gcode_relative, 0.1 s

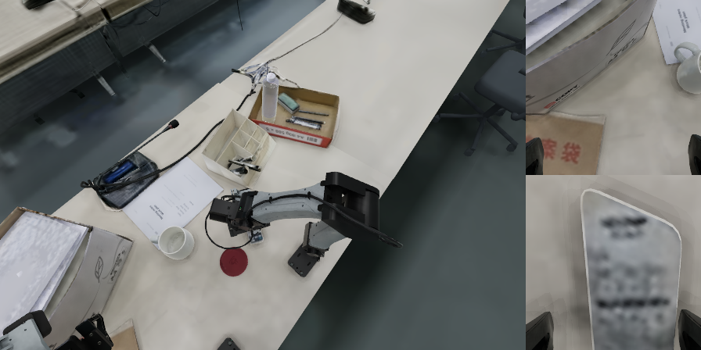R 213 -142 27, 16 -10 -98, -53 -85 0, 80. L 246 275 294, 57 -10 -81, -18 -98 0, 91. Camera 40 -7 830, 28 -34 -90, -75 -66 1

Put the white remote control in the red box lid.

T1 G91 G1 X0.0 Y0.0 Z0.0 A0.0 B0.0 C0.0 S37.9
T2 G91 G1 X0.0 Y0.0 Z0.0 A0.0 B0.0 C0.0 S92.0
